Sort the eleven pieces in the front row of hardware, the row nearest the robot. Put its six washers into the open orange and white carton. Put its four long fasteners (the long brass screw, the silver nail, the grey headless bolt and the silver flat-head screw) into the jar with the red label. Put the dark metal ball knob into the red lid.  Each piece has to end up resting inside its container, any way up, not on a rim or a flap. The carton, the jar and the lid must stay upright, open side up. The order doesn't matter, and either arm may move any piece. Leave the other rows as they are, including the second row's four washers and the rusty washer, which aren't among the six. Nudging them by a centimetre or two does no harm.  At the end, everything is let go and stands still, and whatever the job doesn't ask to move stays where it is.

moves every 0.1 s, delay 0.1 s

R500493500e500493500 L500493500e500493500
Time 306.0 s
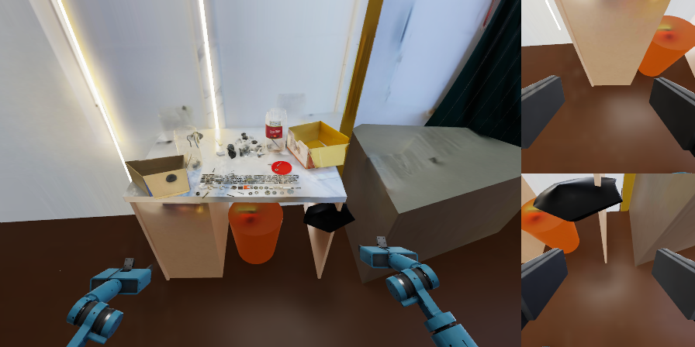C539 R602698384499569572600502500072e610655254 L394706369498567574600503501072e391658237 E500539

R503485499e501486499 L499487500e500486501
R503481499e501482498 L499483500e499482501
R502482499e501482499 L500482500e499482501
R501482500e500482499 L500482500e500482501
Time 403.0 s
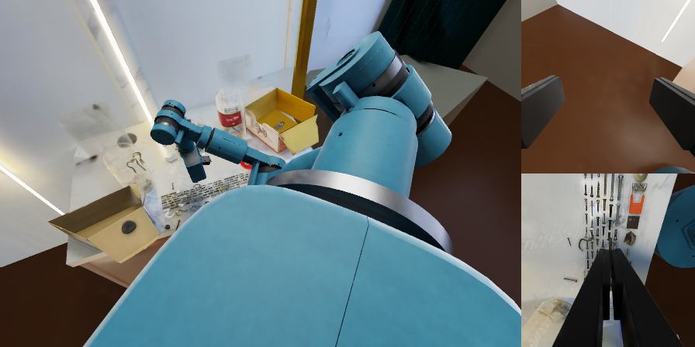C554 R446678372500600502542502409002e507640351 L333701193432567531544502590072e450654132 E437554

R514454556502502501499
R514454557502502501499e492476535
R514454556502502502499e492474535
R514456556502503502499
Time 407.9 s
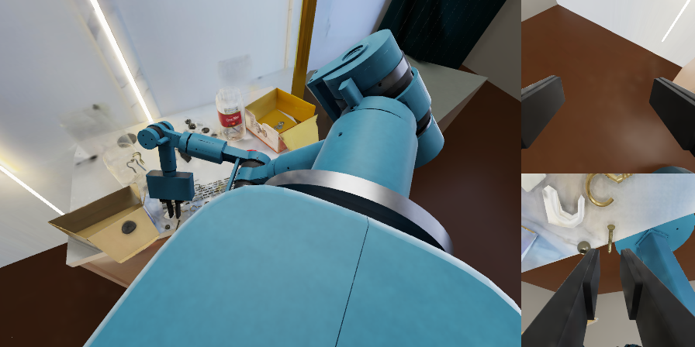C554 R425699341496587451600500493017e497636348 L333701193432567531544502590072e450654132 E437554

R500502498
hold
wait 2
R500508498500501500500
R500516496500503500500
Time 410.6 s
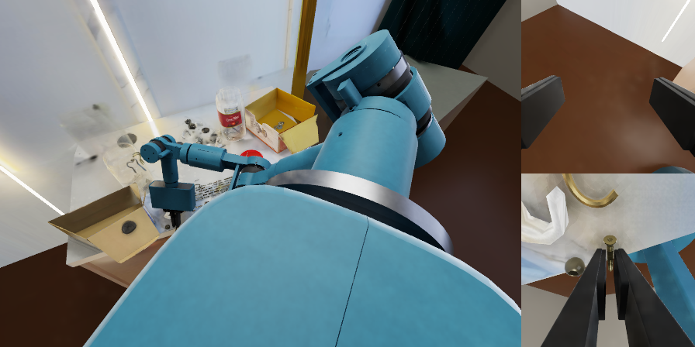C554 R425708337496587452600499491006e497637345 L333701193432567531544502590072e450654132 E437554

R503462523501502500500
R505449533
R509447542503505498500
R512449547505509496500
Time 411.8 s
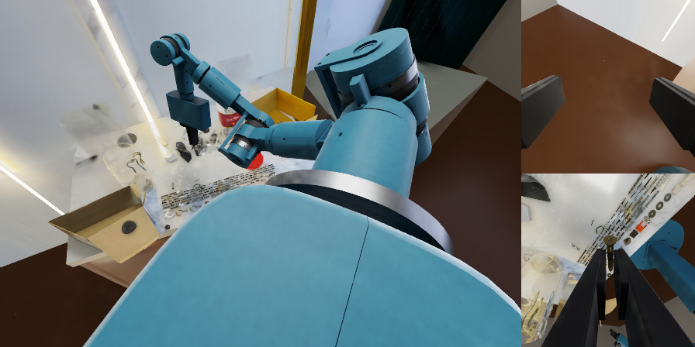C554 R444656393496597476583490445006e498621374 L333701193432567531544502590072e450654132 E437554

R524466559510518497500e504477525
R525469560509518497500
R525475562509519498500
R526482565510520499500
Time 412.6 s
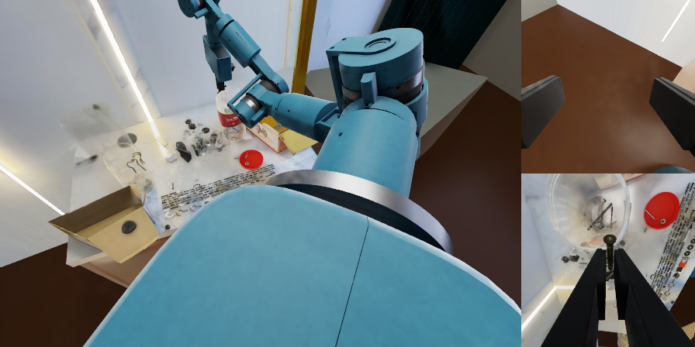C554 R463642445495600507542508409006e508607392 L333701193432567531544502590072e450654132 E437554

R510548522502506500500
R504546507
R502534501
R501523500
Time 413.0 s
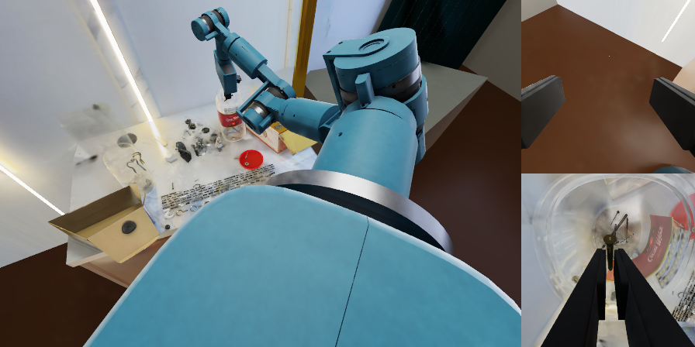C554 R466660454495599510534512407006e513611392 L333701193432567531544502590072e450654132 E437554

R500511500
R500503499
hold
hold
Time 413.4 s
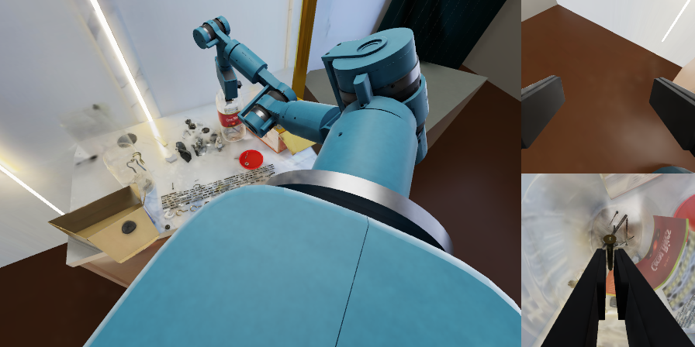C554 R466665454495599510534511407006e514613391 L333701193432567531544502590072e450654132 E437554

R500499500500500500524
R500497500500500500524
R501487499500500500515
R501478498
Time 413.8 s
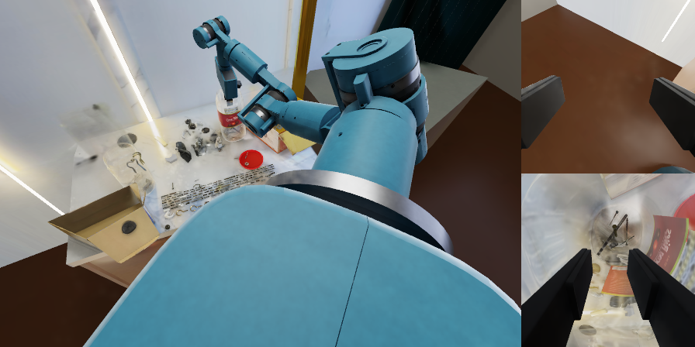C554 R466664454495599510534511407030e513612391 L333701193432567531544502590072e450654132 E437554

R500458493
R499442488
R492452476499499501500
R486466464498497502500
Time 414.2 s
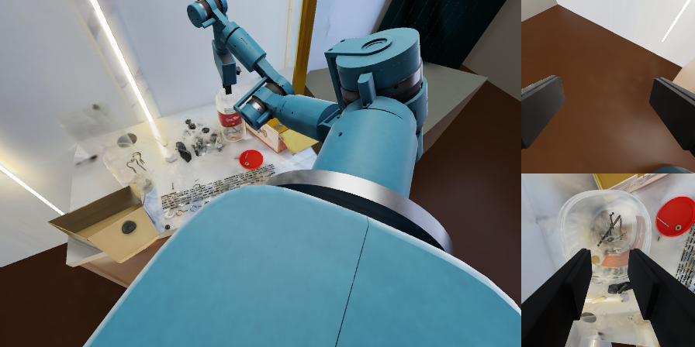C554 R466646449496599510534511407030e511609392 L333701193432567531544502590072e450654132 E437554

R479491450497496503500
R474511442497496503500
R474524438496495503500
R474527439496495503500
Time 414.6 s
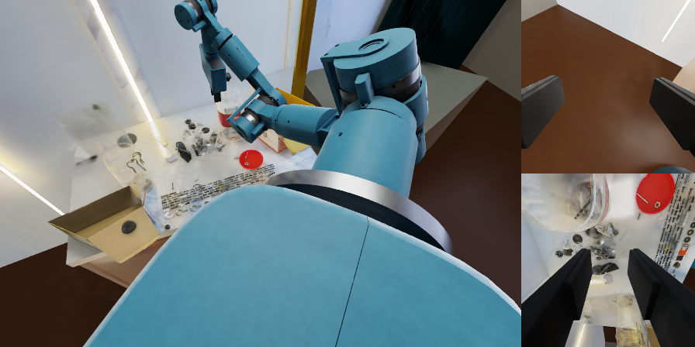C554 R458643428492599506539508408030e506615384 L333701193432567531544502590072e450654132 E437554

R474529439496495503500
R474530439496495503500
R475531440496496503500
R476532440496496503500
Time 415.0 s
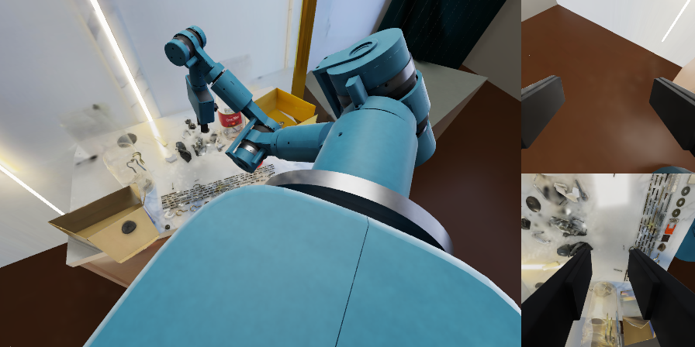C554 R447655402487599499545505411030e503628369 L333701193432567531544502590072e450654132 E437554

R476532439496495503500
R475531439496495503500
R475531440496496503500e495519453
R476531440496496503500e497517453
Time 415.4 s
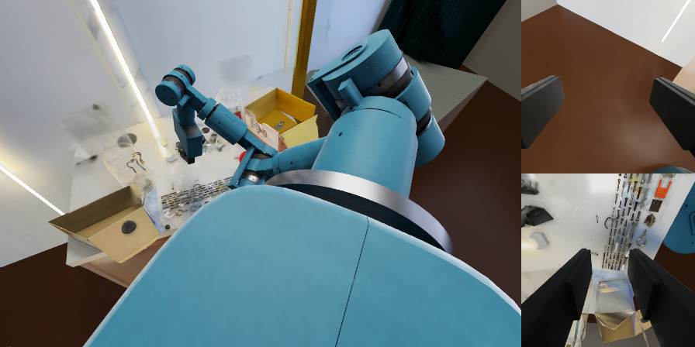C554 R437669377482598493550502413030e502637352 L333701193432567531544502590072e450654132 E437554

R476531438496495503500
R476532439496495503500
R477535442496496503500
R477537445497496503500
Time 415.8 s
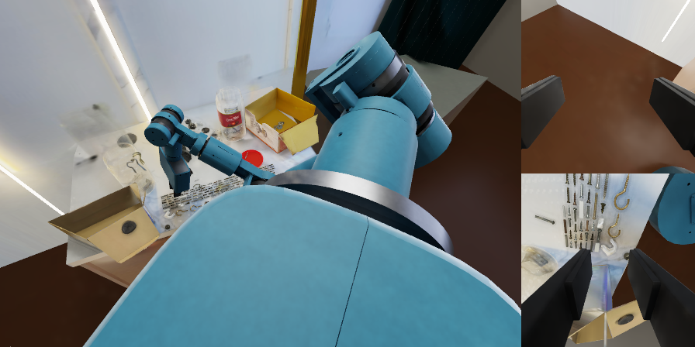C554 R426682352478596486555501417030e503643335 L333701193432567531544502590072e450654132 E437554

R482537459498497501500
R486536472498498500500
R491528485e507502503
R496520493e507501509
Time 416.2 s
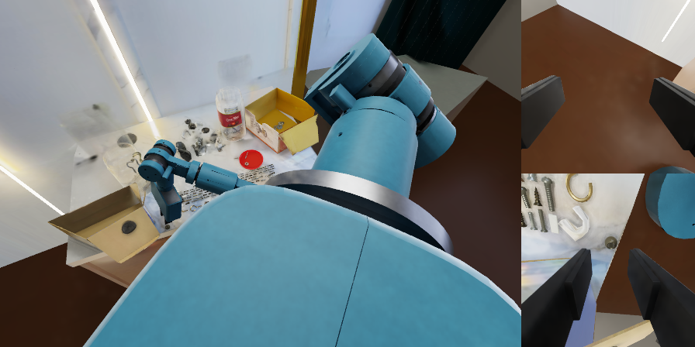C554 R419697337476595482558499418030e504645325 L333701193432567531544502590072e450654132 E437554

R500510501
R501502500
hold
hold
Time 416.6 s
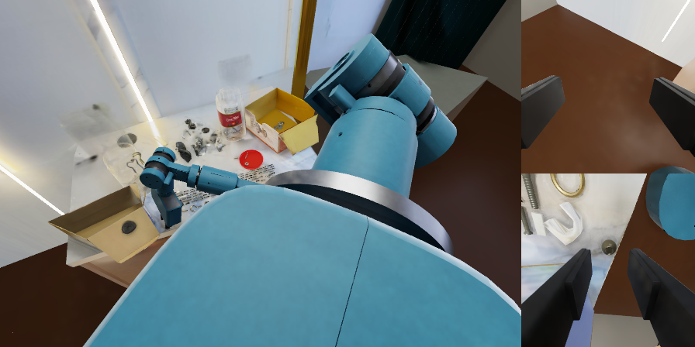C554 R418701336476596483558499419030e506645327 L333701193432567531544502590072e450654132 E437554

R498508499
R496516498
R497518497
R497516496
R498511497e504500508
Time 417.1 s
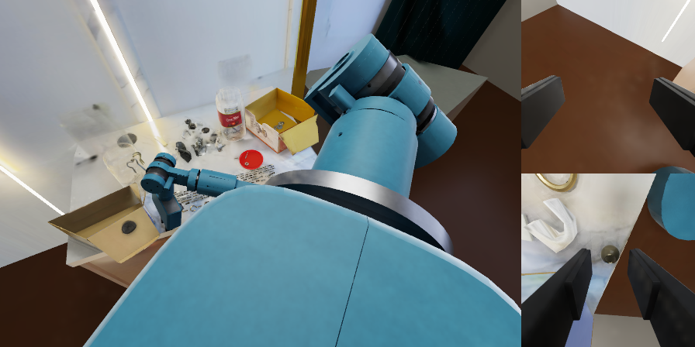C554 R417707335476595482558499418030e506645327 L333701193432567531544502590072e450654132 E437554

R499507498e505500511
R501503502
hold
hold
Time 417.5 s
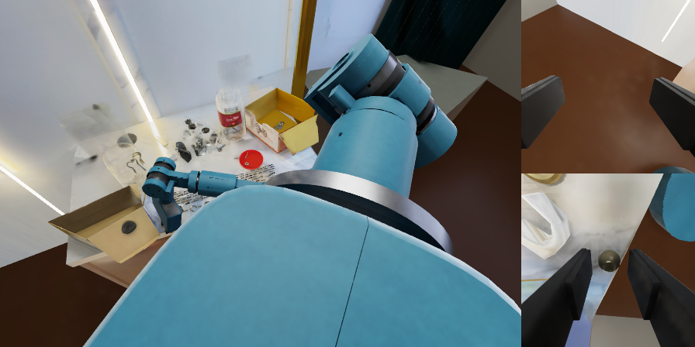C554 R416709335476596483558500419030e507645329 L333701193432567531544502590072e450654132 E437554

hold
R500500500500501500481
R500500500500501500481
R500500500500500500491
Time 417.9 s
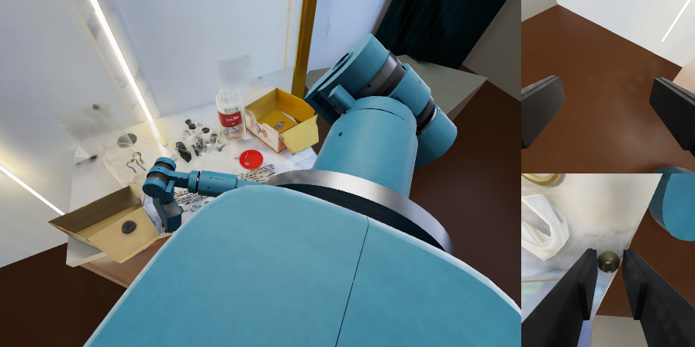C554 R416709335476596483557499418018e507645329 L333701193432567531544502590072e450654132 E437554

hold
hold
hold
R500500500500500500506
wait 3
R503489501
R506478504
R519471518
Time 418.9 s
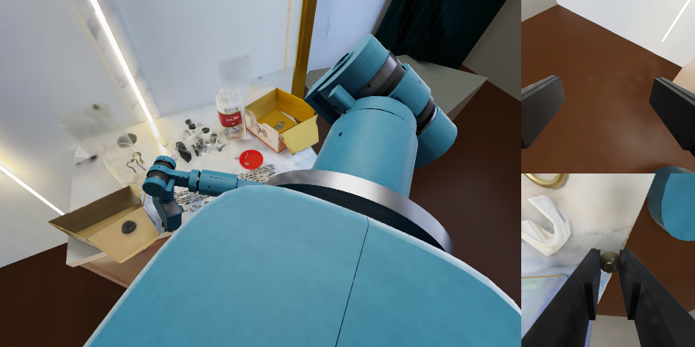C554 R417706335476596483558499418015e508646330 L333701193432567531544502590072e450654132 E437554

R531468530
R540478540
R545488546
R549495550
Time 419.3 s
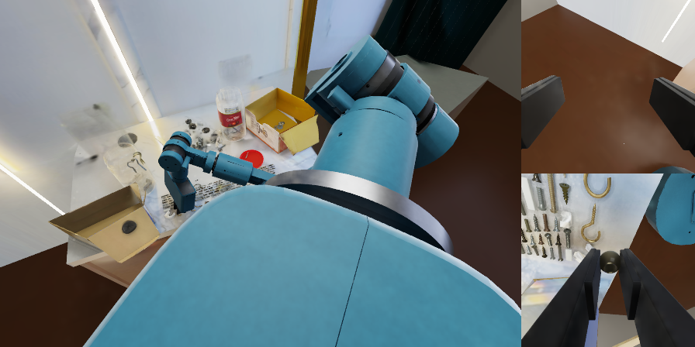C554 R431695348476595482558500418015e516647338 L333701193432567531544502590072e450654132 E437554

R549498550
R549500550
R549500550
R550500550
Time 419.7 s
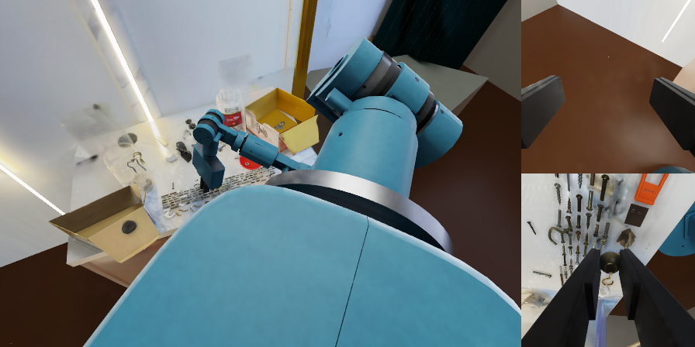C554 R451695369476595482558499418015e531647349 L333701193432567531544502590072e450654132 E437554

R549499550
R548500549
R548502549e529492517
R544507545e524493514
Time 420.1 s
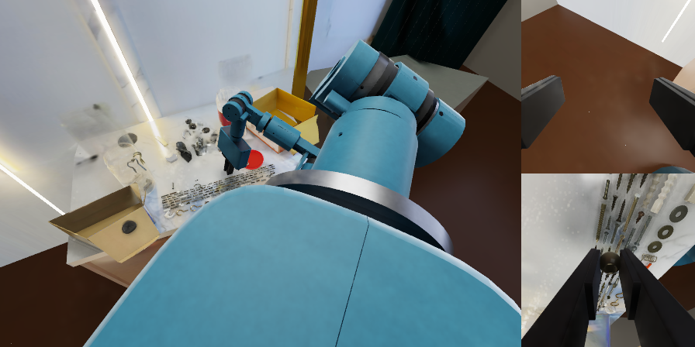C554 R471695390476595482558500418015e545645359 L333701193432567531544502590072e450654132 E437554

R538510541
R530515534
R524519528
R517520520
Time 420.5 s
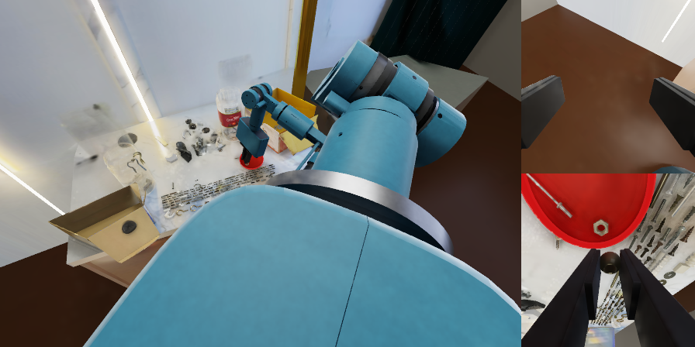C554 R485700406476595482558500418015e552642365 L333701193432567531544502590072e450654132 E437554

R511519515
R506515509
R504510507
R502505503
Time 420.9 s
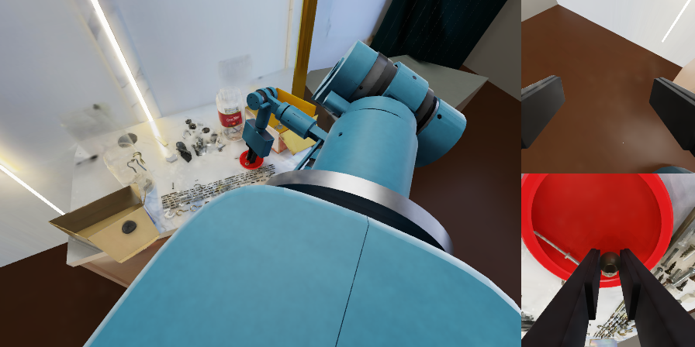C554 R489708411476596482557499418015e554641366 L333701193432567531544502590072e450654132 E437554

hold
hold
hold
R500499500500500501514
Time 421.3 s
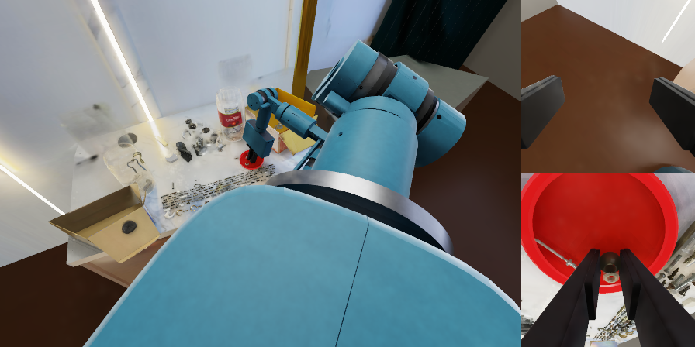C554 R489709412476596482557499418015e554640367 L333701193432567531544502590072e450654132 E437554

R500498501500500501509
R499491498
R497483495
R494468489
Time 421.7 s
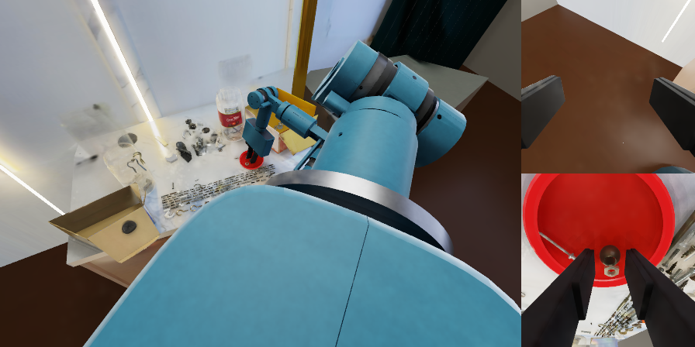C554 R489706411475595482557500418025e554640366 L333701193432567531544502590072e450654132 E437554

R492456483
R493458473
R494463464
R496476462
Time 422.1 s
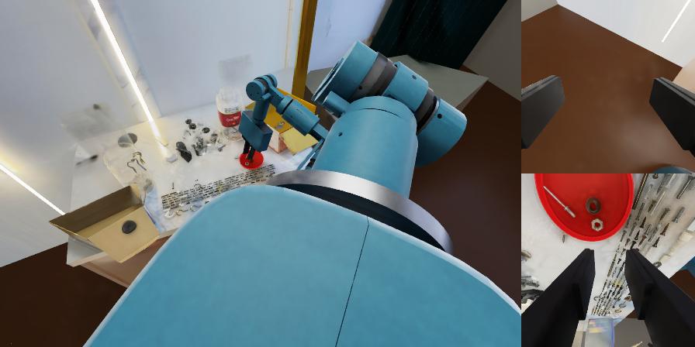C554 R486689402475595483557500418025e554641365 L333701193432567531544502590072e450654132 E437554

R498487465
R500493474
R500496483
R500498492
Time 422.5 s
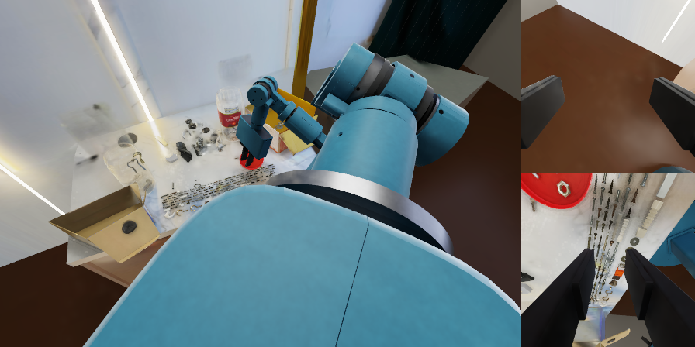C554 R486683390475595482557500418025e555644360 L333701193432567531544502590072e450654132 E437554

R500499498
hold
hold
R505499489503500496500
R510497480506500492500
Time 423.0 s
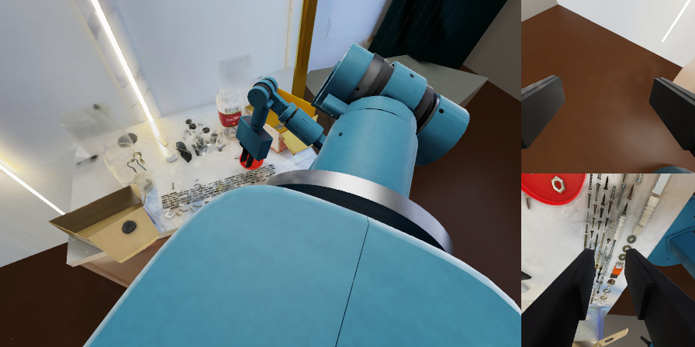C554 R486683388476596483557500418025e556644358 L333701193432567531544502590072e450654132 E437554

R514496470508499490500
R517495464509500488500
R513496470507500491500
R507497480504499494500
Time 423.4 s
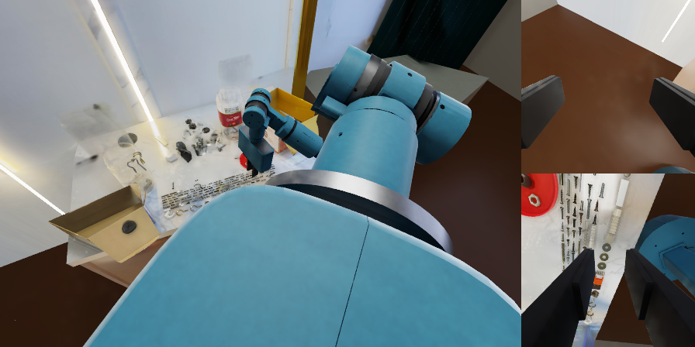C554 R493681376491599495557501418025e556646353 L333701193432567531544502590072e450654132 E437554

R504499491502499497500
R500499498
Re498502496
Re497502496
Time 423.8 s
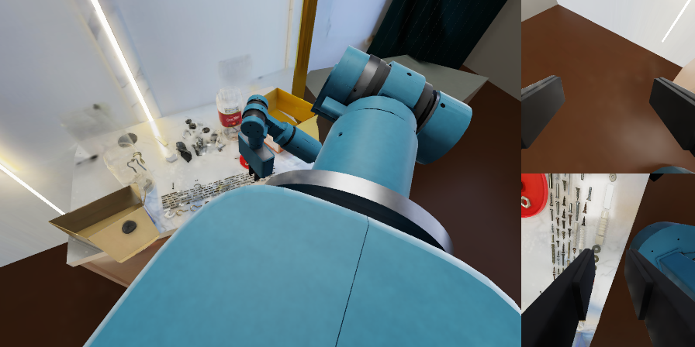C554 R495681372496600498557501418025e555647351 L333701193432567531544502590072e450654132 E437554

hold
hold
hold
hold
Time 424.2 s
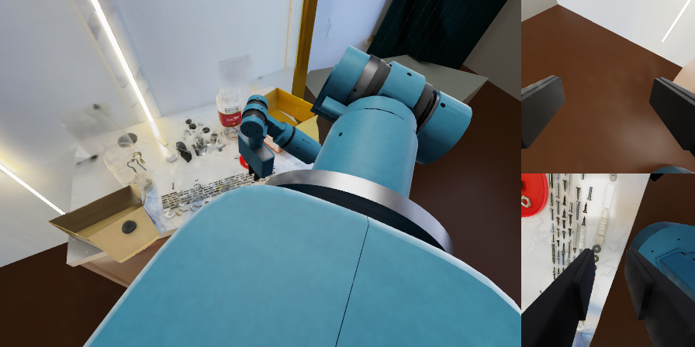C554 R494681372495600498557501418025e554647350 L333701193432567531544502590072e450654132 E437554

hold
hold
hold
hold
